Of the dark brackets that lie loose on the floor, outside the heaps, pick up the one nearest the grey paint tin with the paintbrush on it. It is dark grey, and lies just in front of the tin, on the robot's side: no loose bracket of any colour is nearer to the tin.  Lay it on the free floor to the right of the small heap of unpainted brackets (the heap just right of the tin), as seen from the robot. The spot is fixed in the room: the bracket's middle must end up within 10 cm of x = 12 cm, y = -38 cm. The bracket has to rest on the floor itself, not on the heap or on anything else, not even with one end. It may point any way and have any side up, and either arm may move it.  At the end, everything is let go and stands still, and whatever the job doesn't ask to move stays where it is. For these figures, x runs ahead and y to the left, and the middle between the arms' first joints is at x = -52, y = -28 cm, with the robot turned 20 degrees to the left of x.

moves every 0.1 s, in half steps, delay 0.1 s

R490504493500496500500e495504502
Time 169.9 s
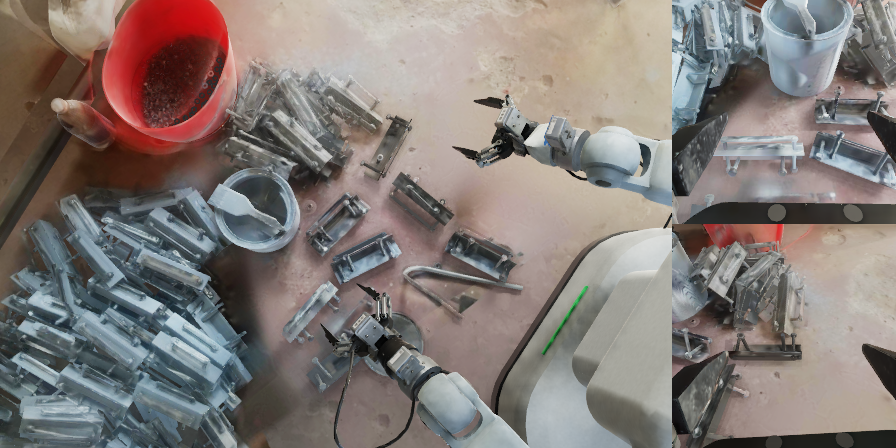C585 R559820327426557537545501589102e698766273 L496823240439560552567503574102e602767132

R464514474501488498500e477516508
R426528447503474499500e452532518
R393540421504460497500e427542527
R374550400506452494500e406548536
R366554381509444491500e388548545
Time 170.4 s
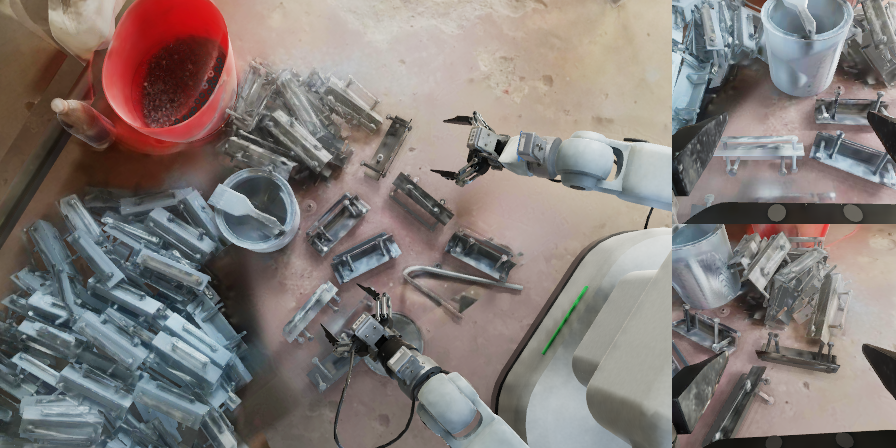C585 R543827314421558521524498597102e688771278 L496823240439560552567503574102e602767132

R371560373512436486500e374540551
R383564379517434480500e362530556
R402562398524436476500e358518558
R423562423527440474500e362502560
R444558457531448471500e371490556
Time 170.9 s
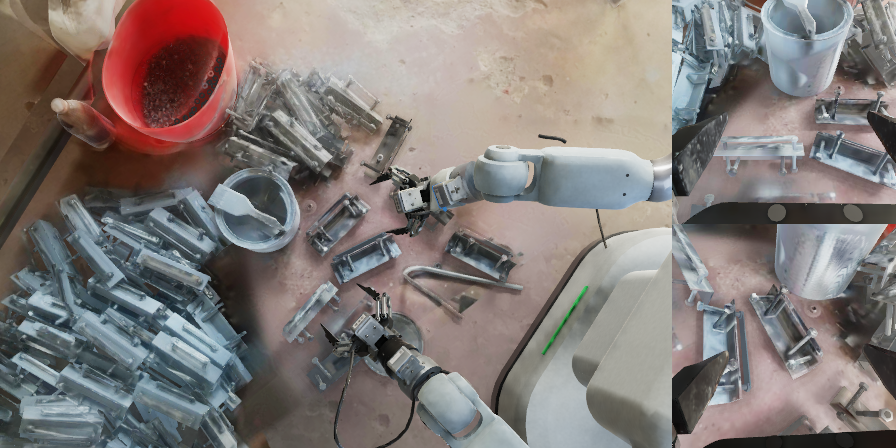C585 R515842285430571487466484593102e657779290 L496823240439560552567503574102e602767132

R463548489533456472500e383482549
R475534509529466475500e404478540
R484524521524476481500e427478531
R489512517515486490500e454486519
R495506509507494495500e480494508
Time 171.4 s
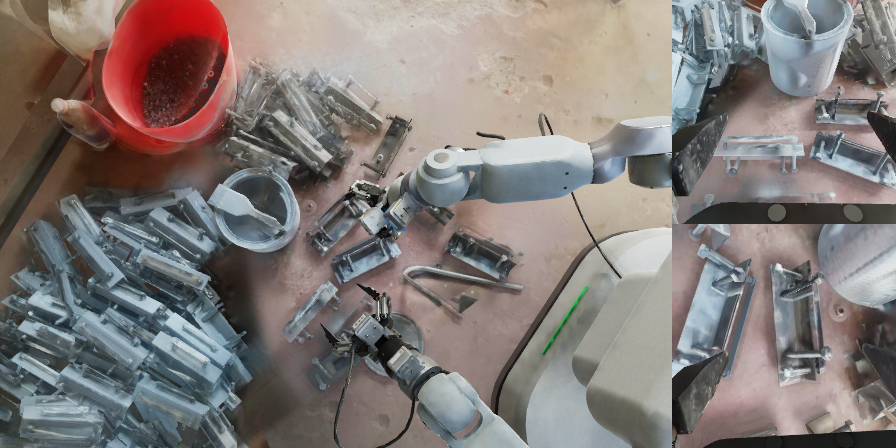C585 R508852284452587487435475572102e633775300 L496823240439560552567503574102e602767132

hold
hold
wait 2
R488514496500500500489
R481528492500500500489
R475542491500500500481
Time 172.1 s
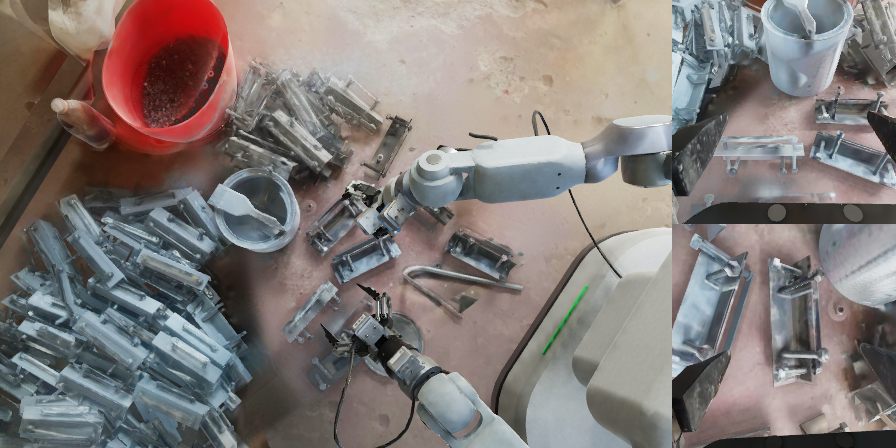C585 R506854284453588488434474570096e629775300 L496823240439560552567503574102e602767132

R472550494500502500487
R483534498500502500492
R489530499
R484532501
R482532495
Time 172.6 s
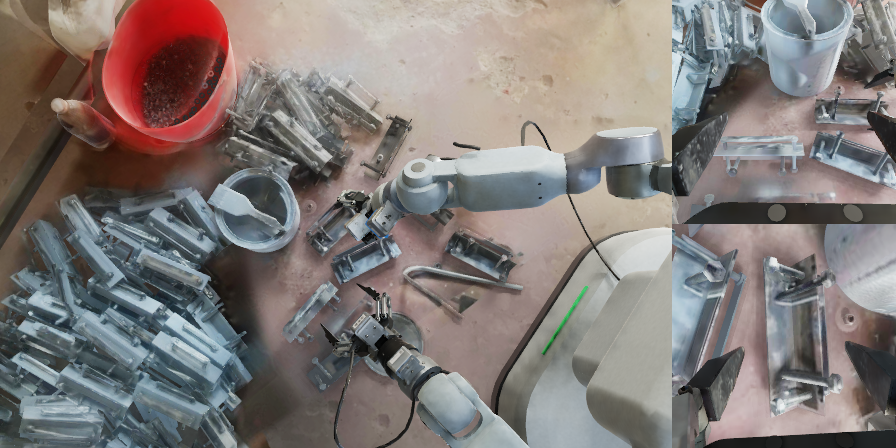C585 R501864282453587488434474570080e623775296 L496823240439560552567503574102e602767132

R489522499e477490506
R491516500e481490510
R493516505
R493516501
R493514496
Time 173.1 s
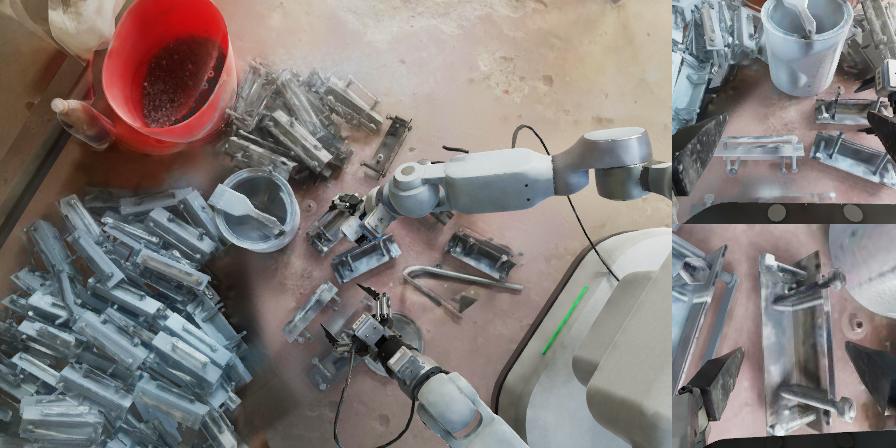C585 R498869282453587488434474571080e617773295 L496823240439560552567503574102e602767132

R493512496
R492512498e483490507
R492512498e481488510
R495508504
R501504503501498498460
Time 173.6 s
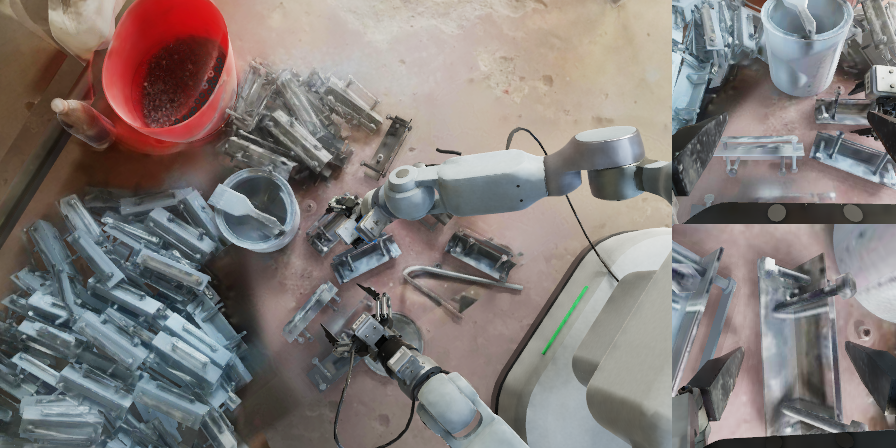C585 R497872281453587488434474571080e614772295 L496823240439560552567503574102e602767132

R498500499500500500460
R496498498499500502460
R499500497499500502460
R499500497498500499460
R499500497498500499460
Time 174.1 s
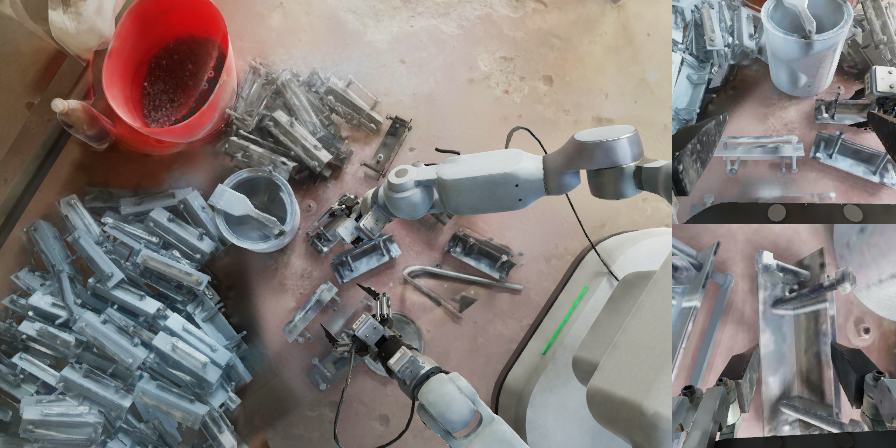C585 R497872281453588488434474570054e614772295 L496823240439560552567503574102e602767132

hold
hold
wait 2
R501484498
R500466500
R500438504
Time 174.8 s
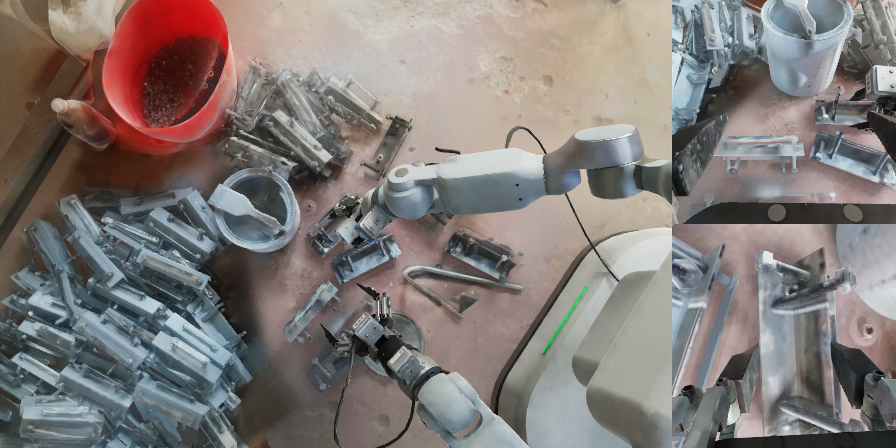C585 R498871281454588487434476571054e614771296 L496823240439560552567503574102e602767132

R498418508
R504402509
R508394511
R510400515
R509406516
